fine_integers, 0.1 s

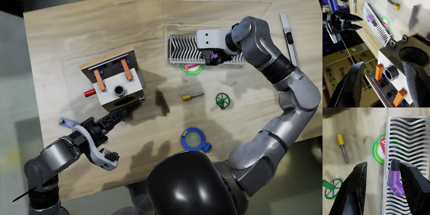R 291 -218 114, 19 44 -88, 90 -44 -3, 35. L 232 61 203, 19 -83 -53, 2 54 -84, 44. Camera 100 19 931, 15 -8 -99, -46 -89 0
29077,-21814,11359,-23779,-14756,-5818,3500,23245,6070,20325,-1070,25987,-14166,4400

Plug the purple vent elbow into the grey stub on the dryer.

29601,-22581,10962,-24427,-14776,-5336,3434,23244,6029,20195,369,25750,-13237,4444
